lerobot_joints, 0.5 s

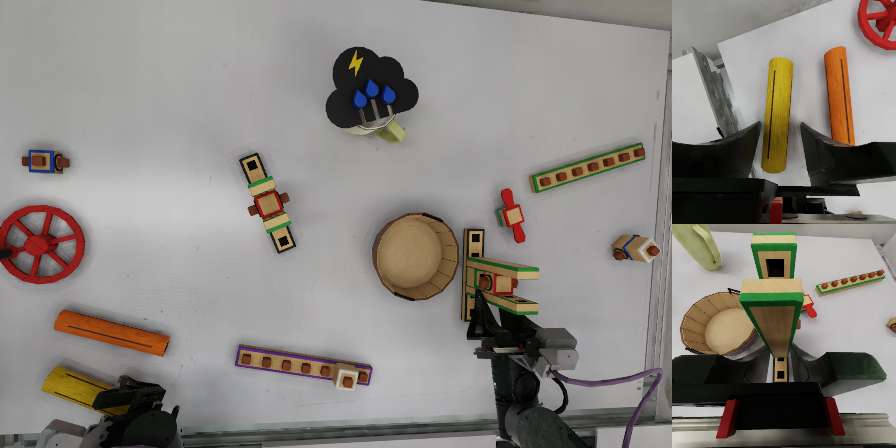R joints 45 81 22 35 41 15, 308 -149 80, 95 1 -33, 2 -100 3, 31. L joints 5 41 12 -30 -44 -50, 140 421 31, 27 74 -61, 93 -36 -2, 61. Camera 449 208 702, -5 -17 -98, 4 -99 16
{"right_j1.pos": 44.7, "right_j2.pos": 81.0, "right_j3.pos": 21.6, "right_j4.pos": 34.8, "right_j5.pos": 41.4, "right_j6.pos": 15.2, "right_grip.pos": 36, "left_j1.pos": 5.2, "left_j2.pos": 41.4, "left_j3.pos": 11.7, "left_j4.pos": -30.1, "left_j5.pos": -43.6, "left_j6.pos": -50.2, "left_grip.pos": 70}

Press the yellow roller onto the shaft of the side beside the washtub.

{"right_j1.pos": 44.7, "right_j2.pos": 80.9, "right_j3.pos": 21.7, "right_j4.pos": 37.4, "right_j5.pos": 41.5, "right_j6.pos": 15.1, "right_grip.pos": 23, "left_j1.pos": 5.9, "left_j2.pos": 41.8, "left_j3.pos": 11.9, "left_j4.pos": -29.4, "left_j5.pos": -41.0, "left_j6.pos": -49.6, "left_grip.pos": 71}
